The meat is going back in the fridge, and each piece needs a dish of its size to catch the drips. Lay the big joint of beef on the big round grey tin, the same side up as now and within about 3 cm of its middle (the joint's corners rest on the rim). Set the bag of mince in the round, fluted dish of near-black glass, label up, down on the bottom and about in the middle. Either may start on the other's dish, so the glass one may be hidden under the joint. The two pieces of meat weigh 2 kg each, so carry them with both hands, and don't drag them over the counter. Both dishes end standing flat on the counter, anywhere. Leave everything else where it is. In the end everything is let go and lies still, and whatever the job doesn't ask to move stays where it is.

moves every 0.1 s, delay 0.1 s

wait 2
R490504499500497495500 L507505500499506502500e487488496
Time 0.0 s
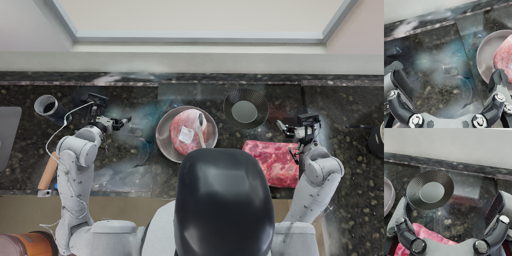C570 R599731345476527593597503524121e589755224 L426725345522556580596501473121e401733232

R480507498500494489500 L513510501499513504500e482483496
R461514496499490482484 L521520501497519507500
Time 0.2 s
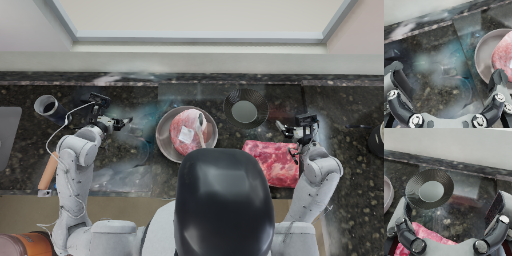C570 R596732345475528593597498526121e589754224 L428725345526556578594502467121e399731232

R448518495499488477484 L529526502497522507500
R439521494499486475460 L535527503497524507487
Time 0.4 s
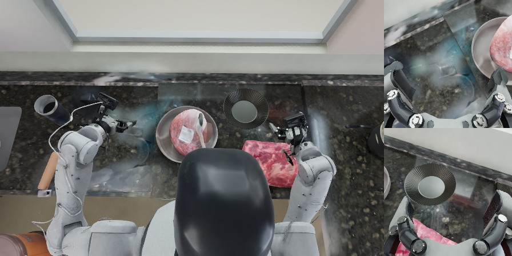C570 R589735344474533591593484532111e590754222 L433730345534560573588506453121e396728233

R436522494499485475460 L536528503497524507487
R435523493499485475460 L536528503498524507482
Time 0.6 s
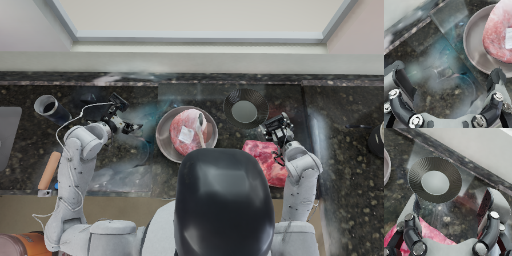C570 R577740344473539588585467541086e591754221 L441736345544563564578510438113e395727236

R436523493499485475460 L536528503498525507489
R436524493499485475460 L536528503498526507489e503494532
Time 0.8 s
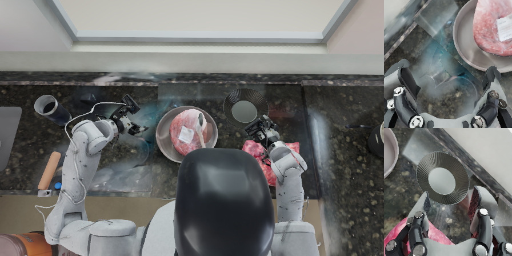C570 R565745343473546585573453549057e592754221 L448742345551566555564513425102e395726241

R437525494499486475460 L537527504498526507494
R438528494499486475465 L536530503499527507500
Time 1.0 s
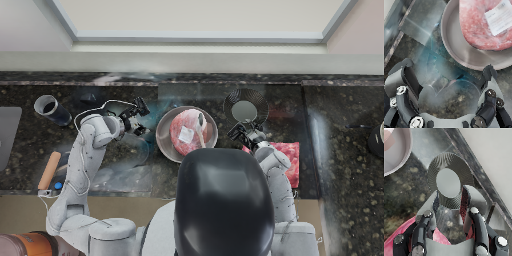C570 R553750342474552582559441556028e593753225 L455748345557570544548515414096e397725247

R439529495499485475479 L536531503499527507500
R453526496499488480495 L528526503499522506500e496473535
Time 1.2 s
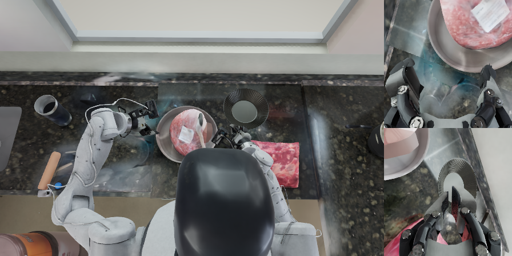C570 R542756341477557579541433561002e592754230 L462754346560573531529516406094e399724254

R466520497499491485500 L520520503499517505500e481449533
R479517499499494489500 L504520501499513506500
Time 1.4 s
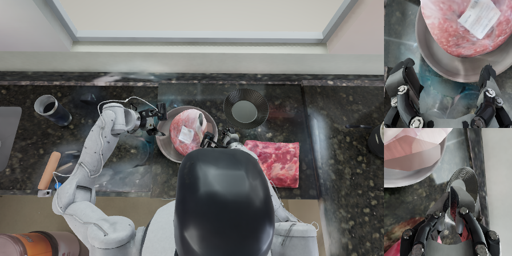C570 R534761340479561576527429565000e590754235 L469759346563574521514517402094e399719261

R484515500500495492500e503497514 L503518501500512505500
R491513500500496494500e507496512 L502514500500509504500
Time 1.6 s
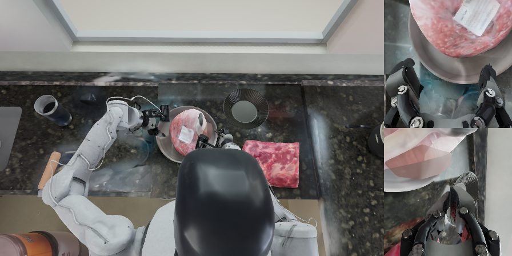C570 R530764340480563575519427566000e590754238 L471762346563576516504517401094e396710266

R496510500500497495500 L500510500499506504500
R498505500500499497500 L499505500500503502500e500485509
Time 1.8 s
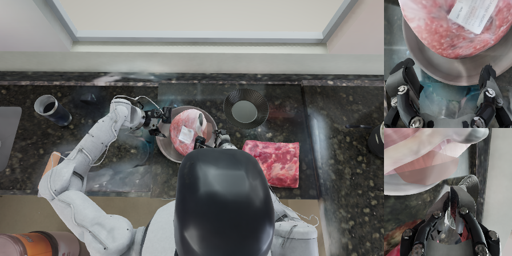C570 R528767340481564574515427567000e591753240 L471765346562578512498517401094e396705270

R499502500 L499501501
hold
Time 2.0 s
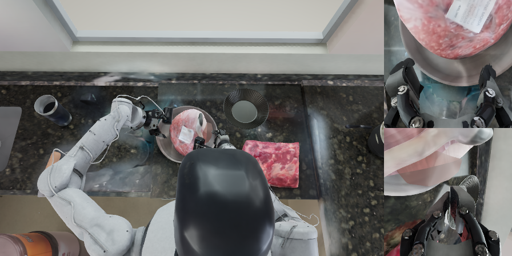C570 R528768340481564574513427567000e591753240 L471766346561579511496517401094e396703271

hold
hold
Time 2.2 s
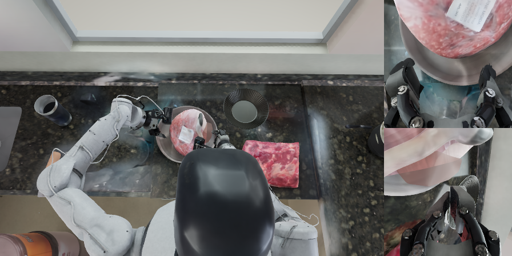C570 R528768340481564574513427567000e591753240 L471766346561579511496517401094e396702271

hold
R497508500 L500512500
R494516499 L501524500
R494522498 L502532498498501500500
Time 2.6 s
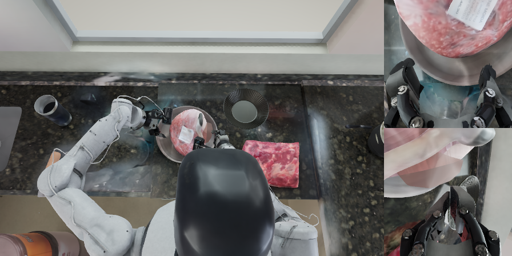C570 R527769340481564575513426566000e591753240 L471768347561579512496518402094e397703271

R496524498 L503533498e508504507
R498521499 L503529498e506499508
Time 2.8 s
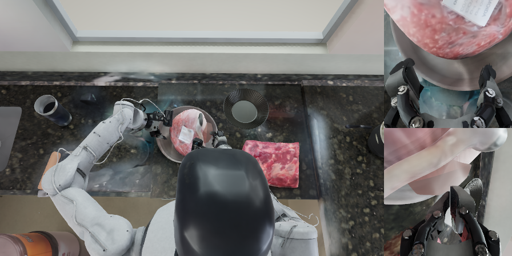C570 R526773340481564575513426566000e591753240 L471775346561579511495517402094e398705272

R498518499 L501524499
R496514499 L504517499
